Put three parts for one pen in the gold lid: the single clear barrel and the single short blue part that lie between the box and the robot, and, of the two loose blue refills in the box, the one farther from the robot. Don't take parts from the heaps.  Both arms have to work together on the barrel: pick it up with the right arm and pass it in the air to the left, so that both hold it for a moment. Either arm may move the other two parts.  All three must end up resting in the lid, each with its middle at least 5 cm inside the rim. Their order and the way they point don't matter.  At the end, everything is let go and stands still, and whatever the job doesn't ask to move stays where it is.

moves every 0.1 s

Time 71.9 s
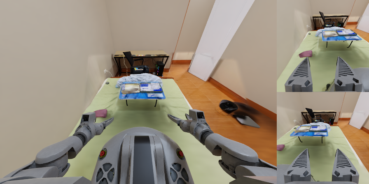C541 R570626331495560580600502505119e556585184 L437632326499565576600500502119e435580179 E500542

B505499502 E502500
B510498505
B515497507
B519496508
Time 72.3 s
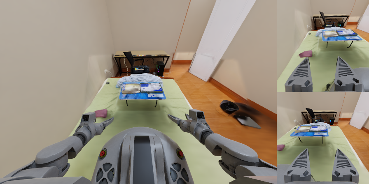C541 R570626332495560580600502505119e556585184 L437632326498565576600500502119e435580180 E500542

B521495508
B522494508
B522494508
B522494509
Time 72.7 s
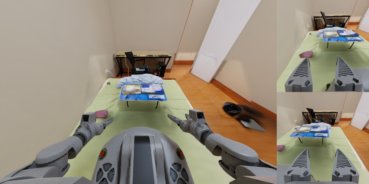C541 R570625333496560580600502504119e555584186 L437631329499565576600500501119e434579183 E500542

B522494509
B522494509
B522494508
B521494508
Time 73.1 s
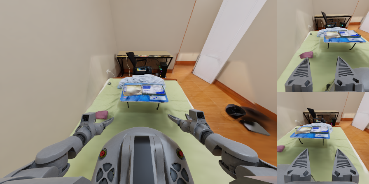C541 R573624335495560580600502505119e560583187 L441630329499565576600500502119e438578182 E500542

B521494508
B521493508
B522493509
B522493509
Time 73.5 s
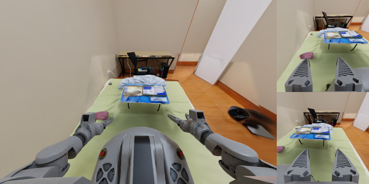C541 R572627330496559580600502504119e556586183 L439633327500565576600500501119e435581180 E500542

B522494509
B522494509
B522494508
B522494508
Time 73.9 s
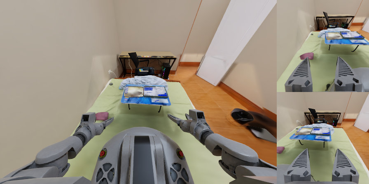C542 R570627330496559580600502504119e554585183 L437632326500565576600500501119e433580180 E500542

B522494509
B522494509
B522493509
B522493508
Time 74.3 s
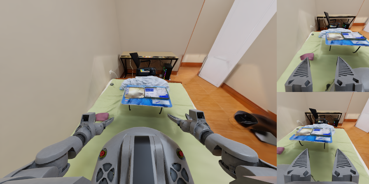C541 R574625332495559580600502504119e559583184 L441631328499565576600500501119e438578181 E500542

B521493508
B521494508
B521494509
B522494509
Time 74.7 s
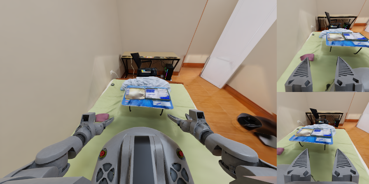C542 R573626330495559580600502504119e558585183 L440632326499565576600500501119e436580179 E500542

B522494509
B522493508
B522493508
B522493508
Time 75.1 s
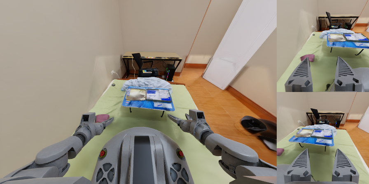C542 R574623329495559580600502504119e559581181 L442628324499565576600500501119e438576178 E500542

B522494509
B521494509
B521494509
B521494509
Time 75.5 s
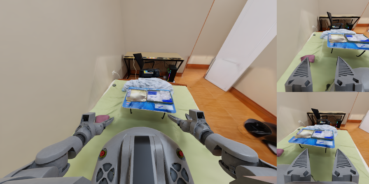C541 R576628332495559580600502504119e561586184 L443634328499565576600500501119e440581181 E500542

B521494508
B522493508
B522493508
B522493509
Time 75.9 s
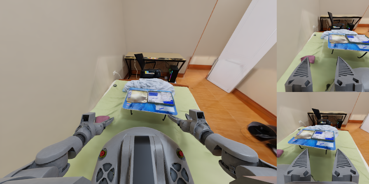C542 R571627332493559580600502507119e560586184 L438633324497565576600500504119e438581177 E500542

B522493509
B522494509
B521494508
B521494508
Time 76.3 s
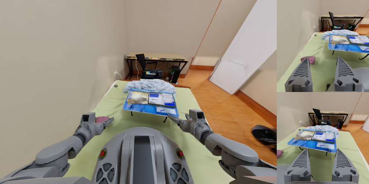C542 R570629333494559580600502506119e558588186 L438635327498565576600500503119e436583180 E500542

B521494508
B521493509
B522493509
B522493509
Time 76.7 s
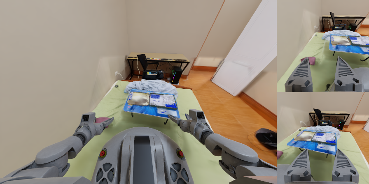C542 R571627325496559580600502504119e555586178 L438633322500565576600500501119e434581175 E500542

B522493508
B522494508
B521494508
B521494509
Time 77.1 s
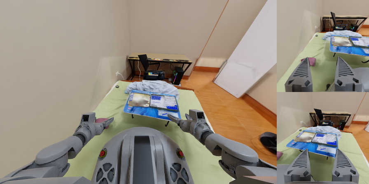C541 R575628333495559580600502505119e560586185 L442634329499565576600500501119e439582182 E500542

B521494509
B521494509
B522494509
B522494508
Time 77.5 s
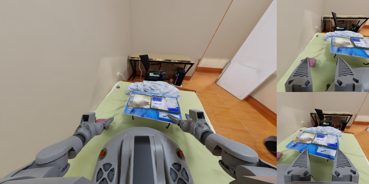C542 R570627332495559580600502505119e556586184 L437633327499565576600500502119e434581180 E500542

B522494508
B522494508
B522494509
B522494509
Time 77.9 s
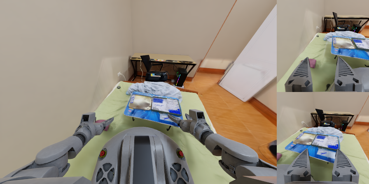C542 R571627331496559580600502504119e555585183 L438633327500565576600500501119e434581180 E500542

B521494509
B521495508
B521495508
B522495508
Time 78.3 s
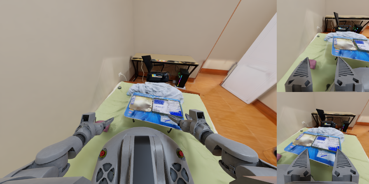C542 R571628332494559580600502506119e558587184 L438634326498565576600500502119e437582179 E500542

B522495509
B522495509
B522496509
B522496509
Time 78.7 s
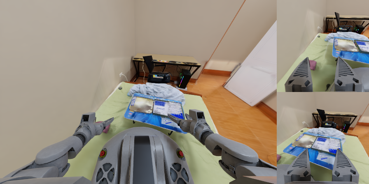C541 R572626331495559580600502504119e557585184 L439632327499565576600500501119e436580181 E500542

B522496508
B522497508
B522497509
B518498506
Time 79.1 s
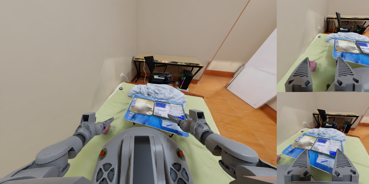C540 R573624331495559580600502505119e559582183 L440629326499565576600500502119e438577179 E500542

B513499504
B508500502
hold
hold
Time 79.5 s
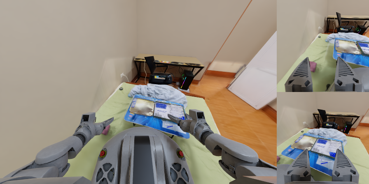C542 R567626333493559580600502507119e557585185 L435632326497565576600500504119e435580179 E500542

hold
hold
R503506501499495498460
R505512501498490496460
R502510501498492497460
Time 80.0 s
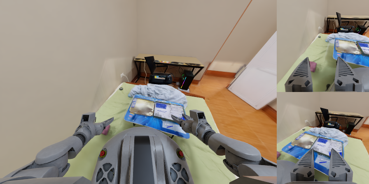C542 R569629333490561579599499514070e562586186 L435632326497565576600500504119e435580179 E500542

R502509502498492496460
R504512502497490495469
R505515502497488495493
R503509501498492497500
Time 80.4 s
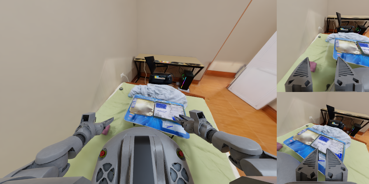C542 R571633334484564575596493527033e573587189 L435632326497565576600500504119e435580179 E500542

R503509501498492497500
R504512502497490496500
R506514502497488495500
R506513502498488495500
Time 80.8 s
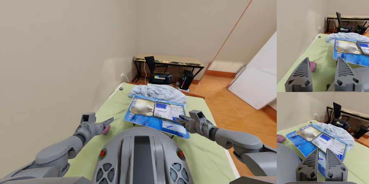C542 R573637334477568570591489541033e584586192 L435632326497565576600500504119e435580179 E500542

R506514502497488495500
R506515501497488495500
R507513502497488494500
R509513502497488494500
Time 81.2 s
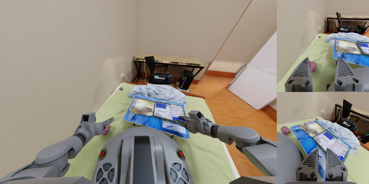C542 R574643334470572562582485556033e595584196 L435632326497565576600500504119e435580179 E500542

R510513503498488494500
R507508502499493496500
R507509502498493496500
R508512502497490495500
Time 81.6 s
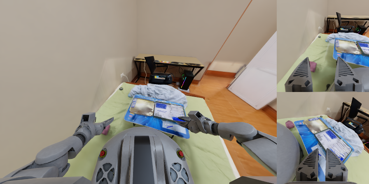C542 R576647334467576556573483566033e602581201 L435632326497565576600500504119e435580179 E500542

R510512503498489494500
R510512503498489494500
R510513503498488494500
R509514503497488494500
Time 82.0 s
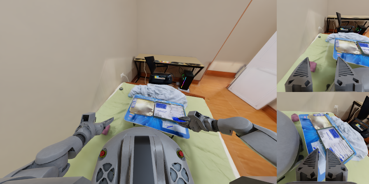C542 R579652334464580548560480578033e610578207 L435632326497565576600500504119e435580179 E500542

R506509502498492496500
R507508503499492496500
R507511502498490495500
R509513502497489494500
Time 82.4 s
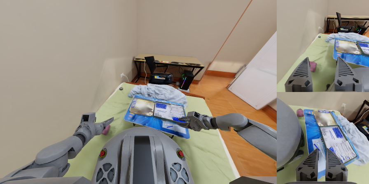C542 R581657334463583541548480585033e615576213 L435632326497565576600500504119e435580179 E500542

R509512503498488494500
R509513504498487494500
R508511504498489494500
R507510505498489494500
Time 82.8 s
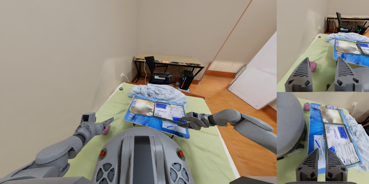C542 R583662334463587532531480593033e620573221 L435632326497565576600500504119e435580179 E500542

R506510504497488494500
R507508506498489494500
R507504507500493496500
R504504505500496498500
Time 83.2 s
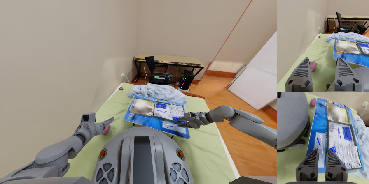C542 R584666335464590525518481596033e623571228 L435632326497565576600500504119e435580179 E500542

R502507503499497498500
R502507504500497498500
R503505505500498498500
R503506505500498498500
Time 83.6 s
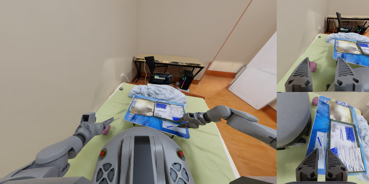C542 R584669335465591522514482597033e623571231 L435632326497565576600500504119e435580179 E500542

R503505506
R503503506501499499500
R502503504500499499500
R502504503500498499500e496507503
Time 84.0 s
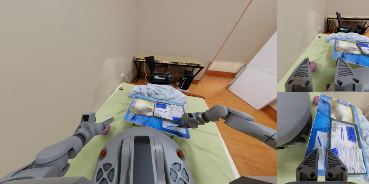C542 R584670335466591521512482598033e623571233 L435632326497565576600500504119e435580179 E500542

R503504504e496508503
R501504503500499499500
R502504503
R502503503
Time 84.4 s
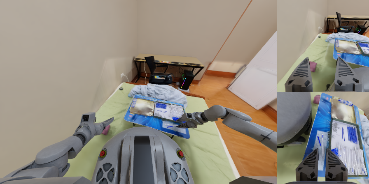C542 R583672336466592520510482598033e622573234 L435632326497565576600500504119e435580179 E500542

R503504503500499499500
R503505503
R503503503500499499500
R502503503500498498500
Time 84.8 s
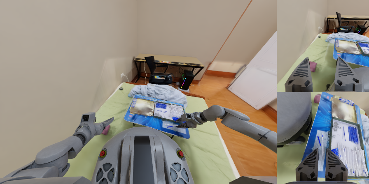C542 R583674336466592520509482598033e622574235 L435632326497565576600500504119e435580179 E500542

R502504502
R503501503
R503500502
R502501501
R502501501
R503501501
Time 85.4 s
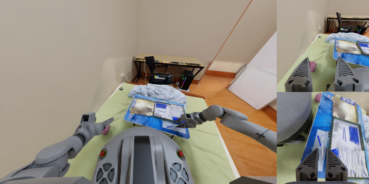C542 R583674337467592519508482598033e622574236 L435632326497565576600500504119e435580179 E500542

R502500501
hold
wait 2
R500503500498500500491
R500505501496500501491
